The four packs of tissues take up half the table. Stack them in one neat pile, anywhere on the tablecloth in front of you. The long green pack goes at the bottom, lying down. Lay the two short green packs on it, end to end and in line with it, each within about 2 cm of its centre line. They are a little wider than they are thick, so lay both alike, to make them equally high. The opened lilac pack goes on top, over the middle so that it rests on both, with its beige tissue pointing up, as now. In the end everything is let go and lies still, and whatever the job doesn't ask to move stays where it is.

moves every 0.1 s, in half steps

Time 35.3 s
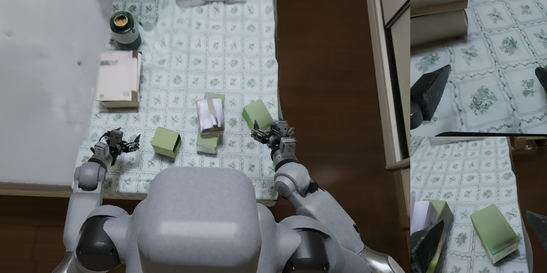C573 R555768350492557582600501509089e618732218 L422814354524562574595501469088e404749209

R496498502500494498500 L508494501498502498494
R494496504500490498500 L516488503498506498494
R491490509502480494492e557430540 L535468508496514496479
R485488513503472492492e574404555 L551456510494520494482
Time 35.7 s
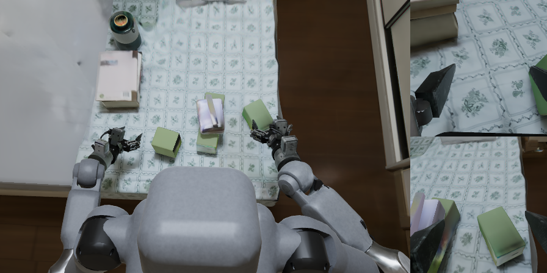C573 R552767351484556581598500519085e624725221 L427810354531564570593497462075e401749212

R487490513501470488487 L559448514495522492463
R489492513501472490491 L561452514493522491471
R491492513503476492494e533436538 L555456514495520492481e448484551
R493494516505476490491e529436540 L559460514495522492470e444480556
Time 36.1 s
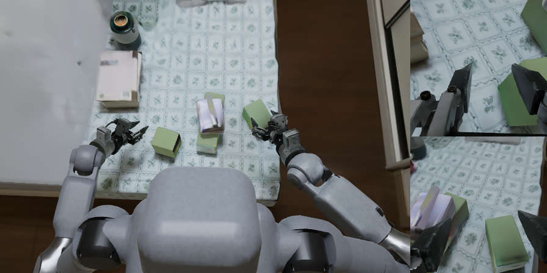C573 R548765353471557577592494539074e632711230 L439801357545565562585489449040e393747221

R487500513503472490492 L562470508490526493475
R493500512501478492495 L553476510492522493482
R493500514501478492491 L553482514493520491477
R485502515503472492492 L565486511491524489481e465484576
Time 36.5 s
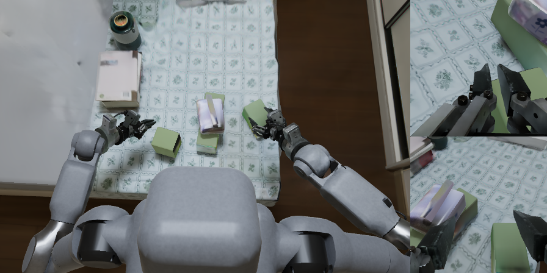C573 R544765355460558571582489556064e635705235 L451796358559565549575480437006e386746233

R493502516502478494494e506484524 L549486511494520494489e461476565
R493506516502478494491e504492524 L547496511494520496500
R487508515503472490492 L566500509491524489500
R493506516502480494494 L549500511493518491500e487490569
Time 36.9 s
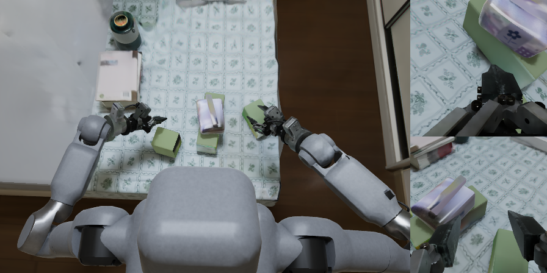C573 R542766357450559563570485570054e635705240 L463794360569562536562472427000e383744248

R491506517502480496500 L547506513492520493500e489486573
R485516513503472492500 L557512510490526493500
R491512515502480494500 L549508511492518493500
R487514517502478496500 L547514513492518493500
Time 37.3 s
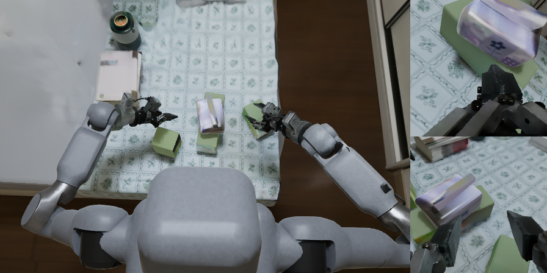C573 R539769359442561554556481581053e633711244 L473795361577560521549465420000e383743262

R479522517503468492500 L557520510491524491500e520498582
R480532523503466492500 L549516513494518494500e515494569
R478534525503466492500 L525516510496510498500
R478544523501466492500 L512510503
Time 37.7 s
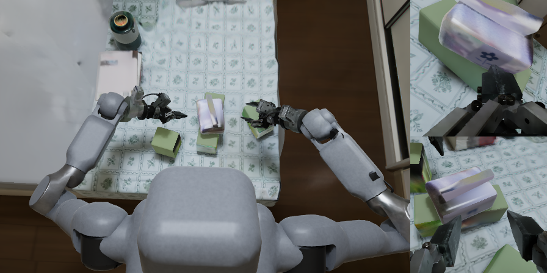C573 R534776361434565539532477592053e629719254 L482798363581557510539460417000e387743273

R476546522503466492500 L504506502
R480552523503468492500 Le487486507
R481550519500470494500 Le485482509
R487538517500480496500 L496502500
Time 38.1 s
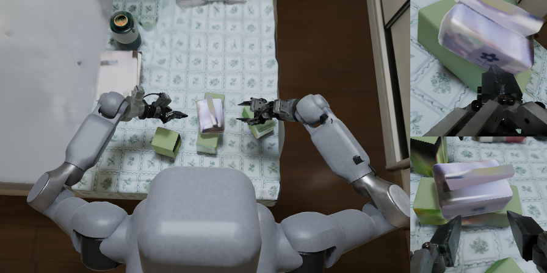C573 R530786364430568524508475596053e623726265 L482798363581557510538460417000e386742275

R489530515502484496500
R491528509502484496500
R491524507500488496500
R493520508500490496500 Le485480509
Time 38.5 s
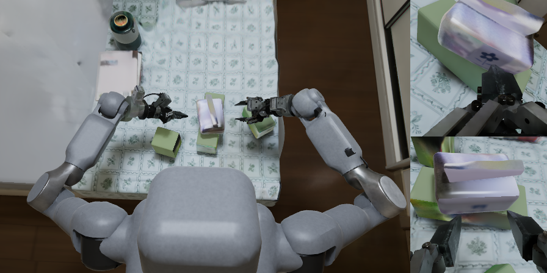C573 R528791365430569517498474596053e620729271 L482798363581557510538459417000e385741275

R492514505500490498500 Le483478511
R494512506500494498500
R496512506500494498500
R496514504500492498500
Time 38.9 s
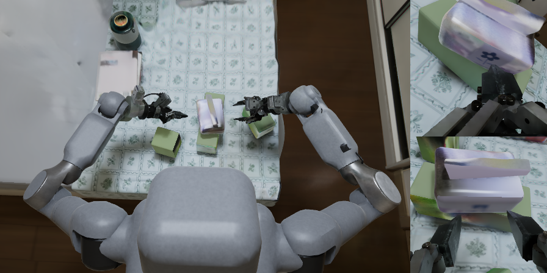C573 R527794366430570514492473596053e617730274 L482798363581558510538460417000e384739276

R496514506500492498500
R498510504 Le485480511
R498504502 Le487480509
L498502500
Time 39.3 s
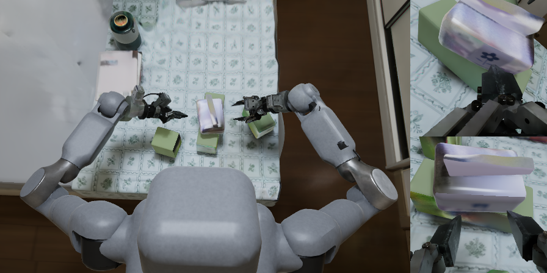C573 R526795366430571512489474596053e616730276 L482798363581558510538460417000e382737277

hold
hold
hold
hold
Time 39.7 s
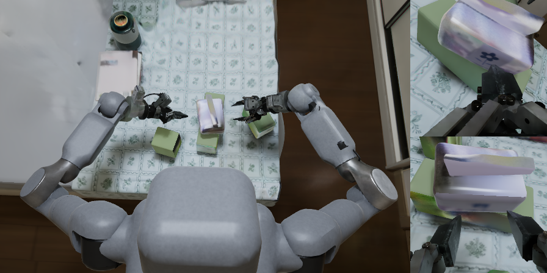C573 R526795366430571512489474596053e616730276 L482798363581558510538460417000e382737277

hold
hold
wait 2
R496508502 L504508500
R494516502 L510516503
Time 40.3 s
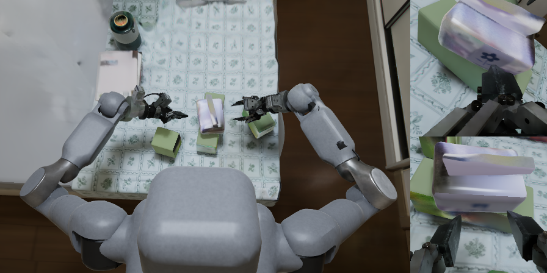C573 R526796367430571512489473596053e615731277 L482799363581557510538460417000e383737277

R484534503 L522534504
R478548502 L530544504
R472546498 L530540502e521510521
R474536496498502500500 L524528504498502500500e515502521
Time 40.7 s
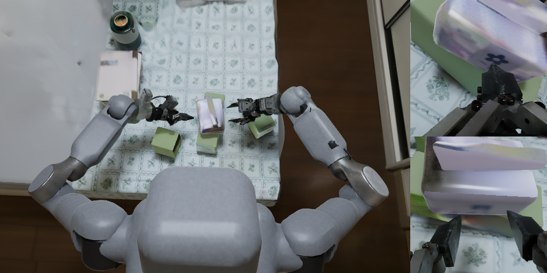C573 R521804368431571512489473596053e612734278 L488806364581557510538460417000e387740280

R478522498 L520516505
R480516495 L520512503
R482510497 L520510501
R480510497 L520508501
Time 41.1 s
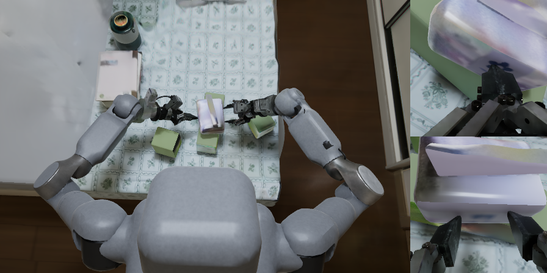C573 R518806368431571513490473596053e610736279 L492808365582557509537459417000e389741282

R480508497 L520506501
R480506495 L518506501
R482504493 L516504499e501494510
R484502493 L512502497e497494508
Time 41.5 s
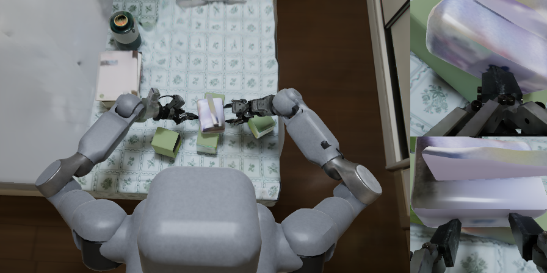C573 R517807369432572514491473596053e609736279 L493808366581558509538460417000e390741283

R485494491 L510494495
R485488491 L510486495
R485472491 L510470495
R487458491 L512456497
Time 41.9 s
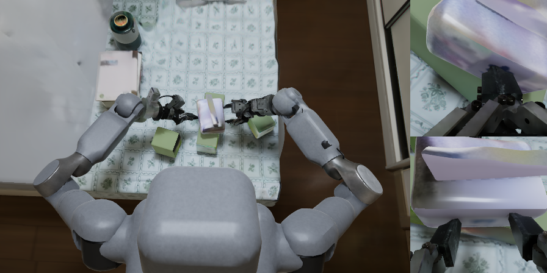C573 R517805368432572513491474596053e610736280 L493806365580559509539459417000e388740284

R486458495 L512456501
R486466497 L512464501e487482509
R486480495 L512478499e491484509
R486488493 L512486497
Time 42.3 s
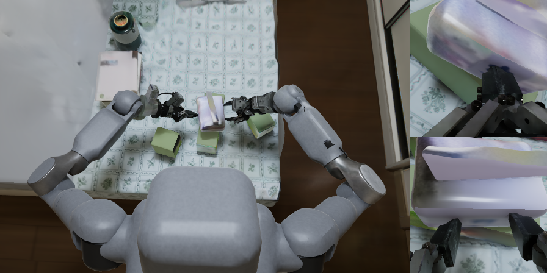C573 R516801368432572513491474596053e611735280 L493802366580559509539460417000e386737284

R487494491 L514490495
R486494493 L512490497
R486494493 L512492497
R486494493 L512490497
R486494493 L512490497
R486494493 L512490497
R486494493 L512490497
R486494493 L512490497
R486494493 L512490497
R486494493 L512490497
R486494493 L512490497
R491488487 L517486491
R495482480 L521480483
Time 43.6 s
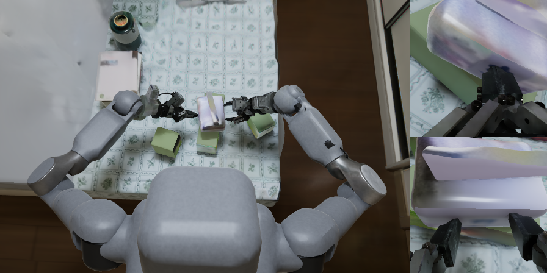C573 R517800368432572513491474596053e612734279 L493801365580559509539460417000e386737284

R505468462 L530466466
R512458449 L537454452
R523444433 L548438437e473480482
R527436424 L555428426e469474482
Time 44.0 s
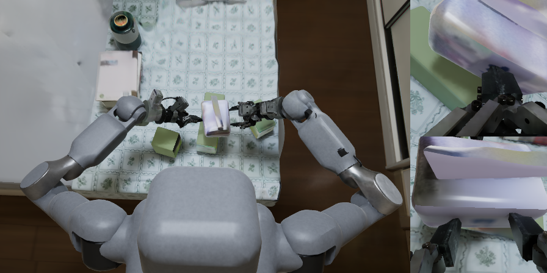C573 R522791358431572513491474596053e620728271 L499794356580559510540459418000e382735280

R527448424 L556440422
R527464428 L553456426
R523474429 L549464429
R523492431 L547482431e488488495
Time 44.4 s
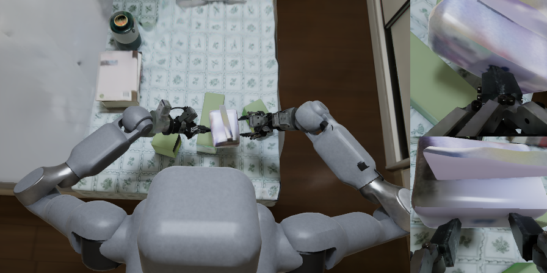C573 R530785346432572514491473596053e628719260 L506787344580559510540460417000e379733276

R523510429 L549502431e490488499
R523522427 L547514429
R519534435 L542524437
R516546443 L540538445
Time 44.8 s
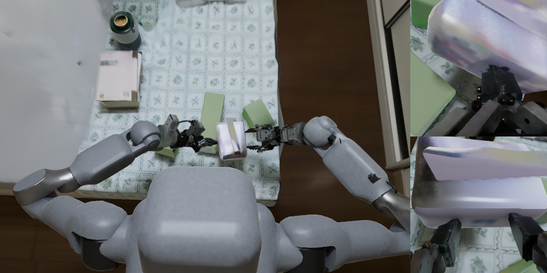C573 R536791335432572514491473596053e633711251 L513793333580559510539461417000e379733275

R514554445 L538544446e510514499
R512556447 L536548450e512514501
R512558449 L535550452
R511554453 L535546456
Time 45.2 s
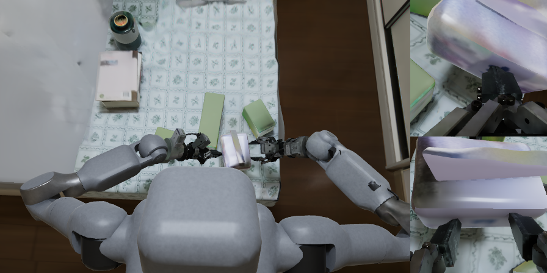C573 R541802327432572514490473596053e634709247 L518804325580559510539461417000e381737274

R507554456 L531546460
R505554462 L528546466
R498550470 L522544473
R494544477 L517538483
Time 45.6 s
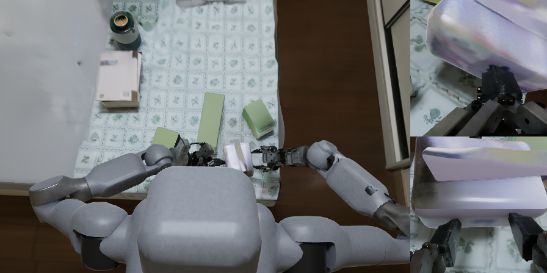C573 R544813322432572513490473596053e633711246 L521815319581559509538460417000e384741272

R489538485 L513534491
R487540489 L513536493
R487540491 L510536495
R487538491 L510532495
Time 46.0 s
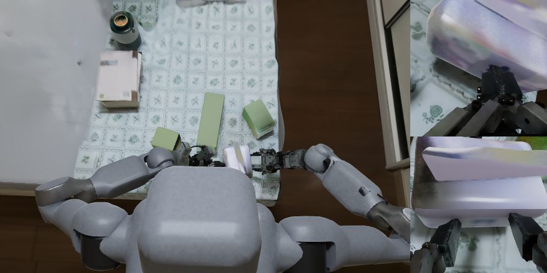C573 R544821322432572513490473596053e631716246 L521823319581558509538460417000e387743272

R487524491 L510518495
R487518491 L510514495
R486518493 L512514497
R487518491 L512514495
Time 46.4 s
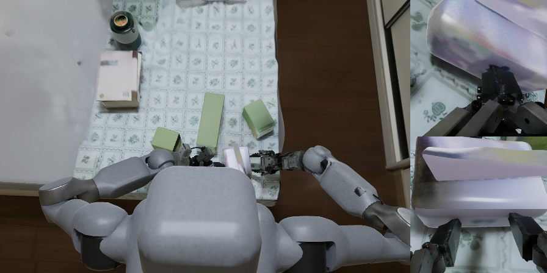C573 R544826322432572513490473596053e630720246 L521828319581559509539460417000e388745272

R487514491 L510510495
R486508493 L510504495
R486508493 L510504497
R486510493 L512506497
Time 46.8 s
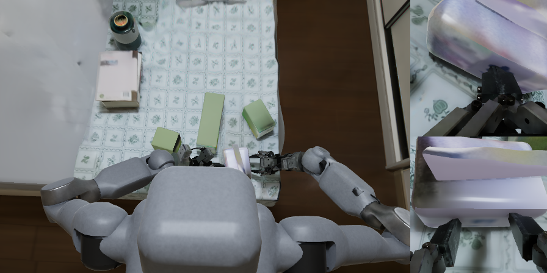C573 R544828321432572513490473596053e629721247 L521830319581558509538460417000e389746272

R486512493 L512508495
R486508493 L510504495
R485504491 L510502495
R485500491 L511498493
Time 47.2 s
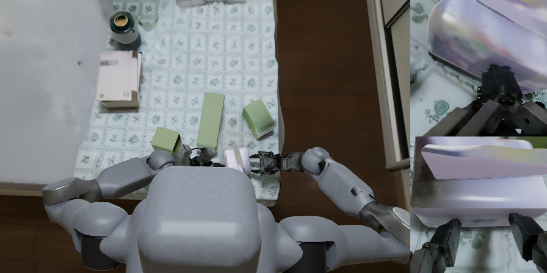C573 R544830322432572513490473596053e628722247 L521831319581558509538460417000e390746272

R485498491 L511498493
R485498491 L511498493
R485498491 L511498493
R485498491 L511498493
R485498491 L511496493
R485498491 L511496493
R485498491 L511498493
R485498491 L511498493
R485498491 L511496493
R485498491 L511496493
R485498491 L511498493
R497498492 L501498492
R507498492 L491496491
R523494494 L477494490
R538490497 L466494492
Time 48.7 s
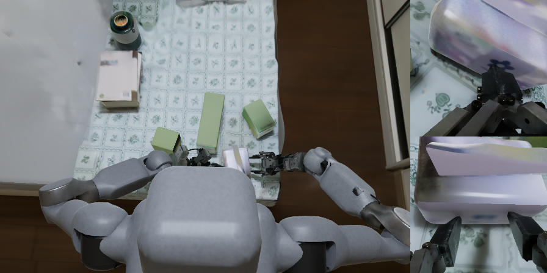C573 R546829321430571512490473596052e629721247 L518830318581557509538460417000e387744271

R548470499500500500495 L452482493
R548448501500500502495 L446468494502500500500
R536454501 L458470497
R491442513498502504484 L454456503512506505514
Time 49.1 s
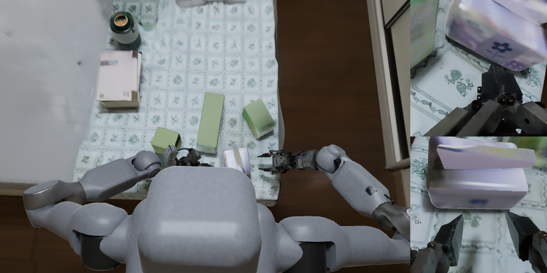C573 R553820321429570512491474596046e632714246 L507825317581558510538462415001e379737269

R448420520495502510492 L437440512524512508507
R423408535497502514484 L428428527531514510507
R419414536497502512484 L436426528531514510500e453436479
R420440528499502510484 L450436521525512510506e465448480
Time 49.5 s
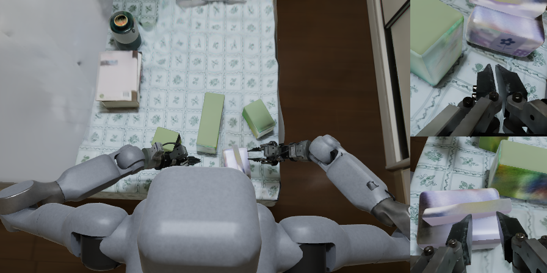C573 R539805327425565511495478597026e632714248 L493813322577562515532483407008e370724266

R424458523501500508484 L461448515522510508506
R429472519499500508486 L463456511520510507500
R451478515500500506488 L475468512514506505500
R449488510500500506491 L475472512514508505505
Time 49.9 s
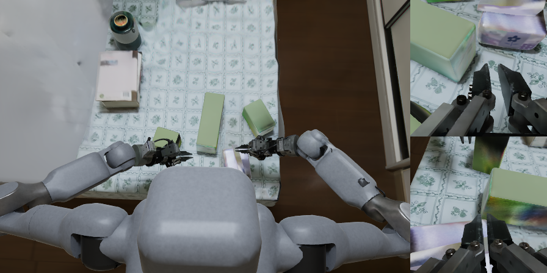C573 R527800330422562511497478597006e629720251 L486805324575564518527496404013e365715263

R437494512498500504493 L467472514518510505500
R421494511498500506500 L456468521522508508500
R445494508 L471478512514506505500
R447496506 L473480512514506505500
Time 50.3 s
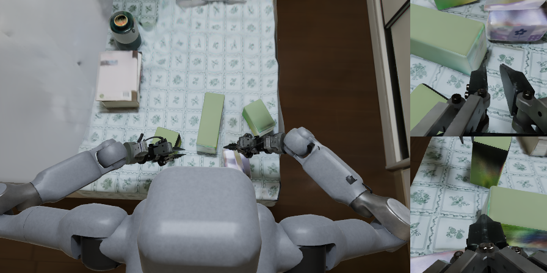C573 R516800332421560511498479598000e625727254 L479801327573565522521509403017e362708261

R439498512500502504500 L465480514518508507500
R421494511499500508500 L457480517520510507500
R447498506 L473486514514506505500
R449498508498500504500 L469490514514506507505
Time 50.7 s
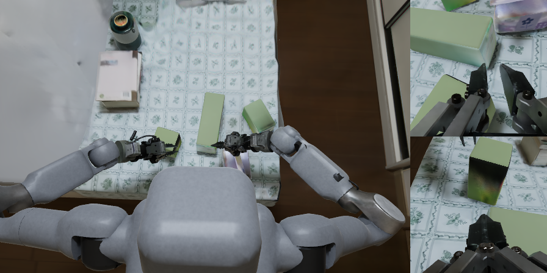C573 R504800334419558511499480598000e620734258 L472798330571565525515521403017e360702259

R441500514 L463490515518508507505
R425498513500500504500 L454490521520508507500
R447496508 L469494514514506505500
R449498508498502504500 L463498517518506507500
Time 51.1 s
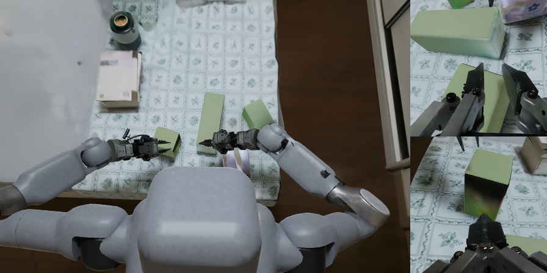C573 R492800336418556511500481598000e613740262 L465795333570565529508534406021e359697257

R439502514 L450498521523510510500
R443498508498500504500 L451502517517508509500
R462498505 L449508518521508510500
R474502506500500502500 L438510524529512512500
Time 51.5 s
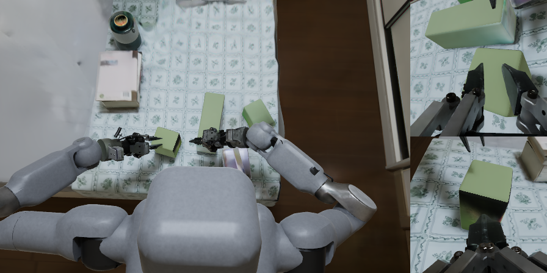C573 R482800338417555511500482598000e608745266 L455795337569563536498550414021e358693255

R482500503 L453512513515506509500
R494500502 L457516511514506507500
L455516515519510509500
L449520514517506509500
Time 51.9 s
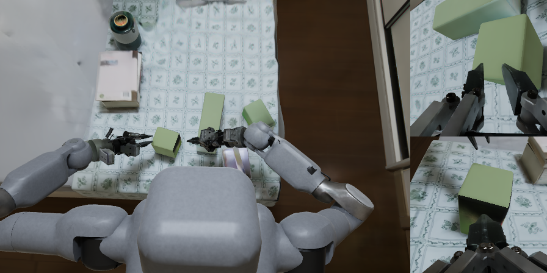C573 R481799338417554511500482598000e607745267 L446797341567562540490561422021e358691254

L461514511514506507500
L466516506512506507500
L467512508512504505500
L474512504508504505500
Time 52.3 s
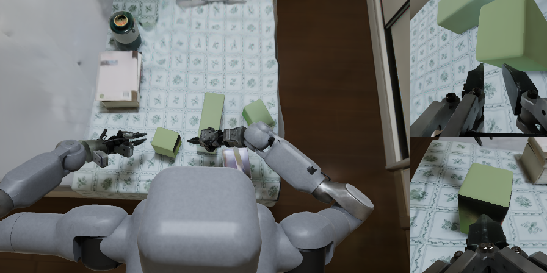C573 R481800338417554511500482598000e607745267 L440799342567561543484568428021e358690253

L478510504506502504500
L484508505506502502500
L486508501504502502500
L484510503504502504500
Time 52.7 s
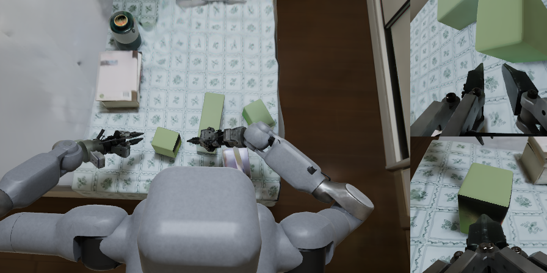C573 R481800338417554511500482598000e607745267 L437800344566560544482570431021e358690253

L486508503506504504500
L488506503
L494506500
L498504498
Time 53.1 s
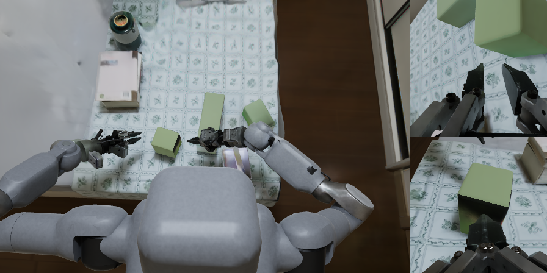C573 R481800338417554511500482598000e607745267 L435800344566560545480572433021e358690253

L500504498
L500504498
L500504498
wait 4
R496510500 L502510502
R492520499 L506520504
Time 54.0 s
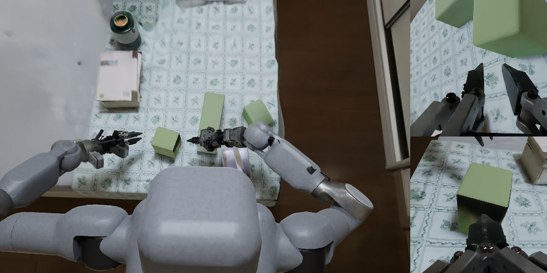C573 R480800339417554511501481598000e606746267 L436802344566560545480572433021e358692254

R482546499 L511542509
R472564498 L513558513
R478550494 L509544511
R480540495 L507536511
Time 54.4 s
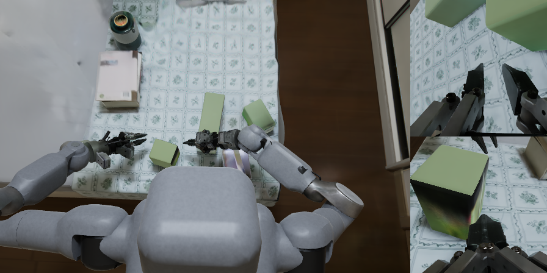C573 R476809339417554511501481598000e601750268 L439811346566560544480571433021e360700257

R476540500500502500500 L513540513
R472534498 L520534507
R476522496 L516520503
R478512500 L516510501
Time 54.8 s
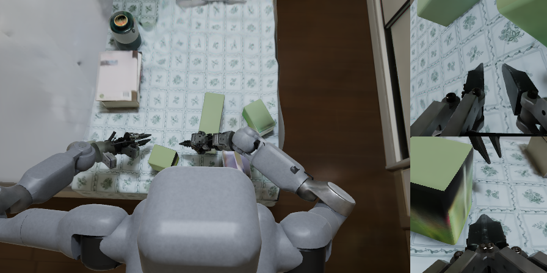C573 R471815339417554512501481598000e597752269 L442816347566560545480572433021e361706259

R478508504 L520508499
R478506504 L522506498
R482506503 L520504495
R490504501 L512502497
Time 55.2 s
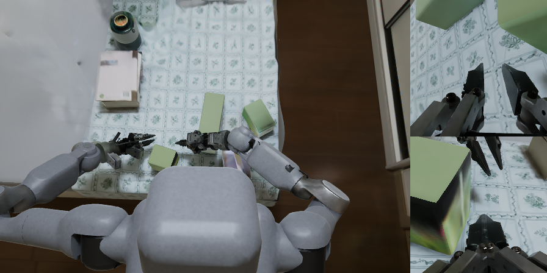C573 R467815340417554512501481598000e594753271 L446817347566560545480572433021e362708259

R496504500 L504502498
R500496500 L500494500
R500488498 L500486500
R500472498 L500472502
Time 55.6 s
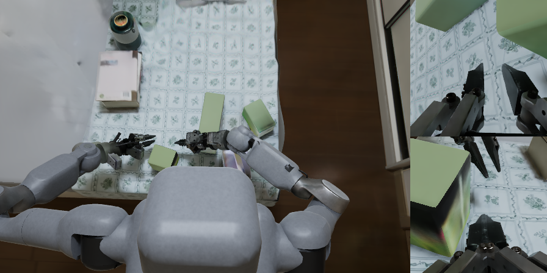C573 R467814340417554511501482598000e594753271 L447816346566561544480571433021e361707259

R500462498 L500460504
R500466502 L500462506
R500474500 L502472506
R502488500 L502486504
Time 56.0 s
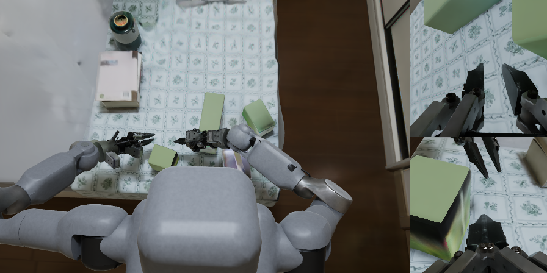C573 R467809340417554511501481598000e595752271 L447811346566561544480571433021e360703258

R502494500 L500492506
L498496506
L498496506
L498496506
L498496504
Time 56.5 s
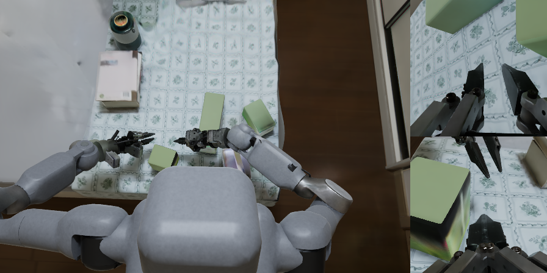C573 R467808340417554511501481598000e595752271 L447810347566560544480571433021e360703258

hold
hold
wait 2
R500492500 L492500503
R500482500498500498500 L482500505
